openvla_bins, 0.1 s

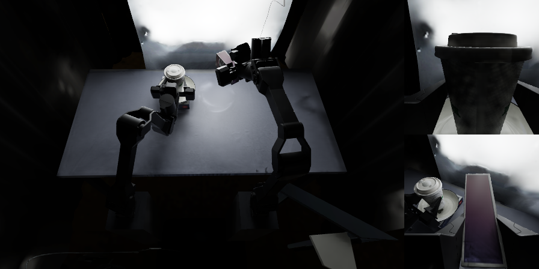R 106 -253 855, -42 -37 83, 87 -42 25, 27. L -121 -243 1023, 6 -91 41, 100 6 -2, 73. Camera 906, 2 -49 -87

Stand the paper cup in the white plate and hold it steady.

128 128 128 128 128 128 50 128 129 129 128 128 128 213
